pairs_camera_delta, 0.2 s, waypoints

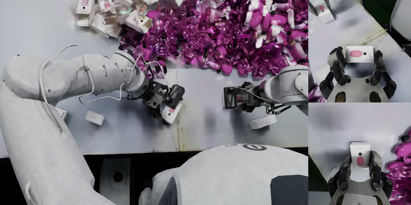R 294 -9 897, -40 15 90, -3 -99 15, 51. L 60 29 850, 68 50 53, -47 86 -20, 87. Camera 852, 14 -15 -98

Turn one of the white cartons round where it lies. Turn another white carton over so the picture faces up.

R: position x=+2 y=+0 z=+0 rotation rx=+0.1 ry=+0.3 rz=+0.1 grip=+53 | L: position x=+0 y=+2 z=+0 rotation rx=-0.1 ry=-0.2 rz=+0.1 grip=+13
